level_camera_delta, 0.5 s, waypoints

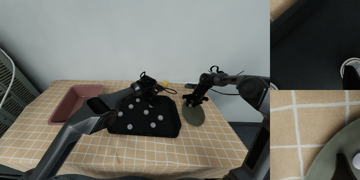R 371 519 412, 1 100 6, 99 0 -14, 35. L 110 503 408, 21 95 21, 72 0 -70, 19. Camera 534, 0 68 73, 100 0 0

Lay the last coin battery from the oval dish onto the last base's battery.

R500501501500500500478 L499487499500500499512
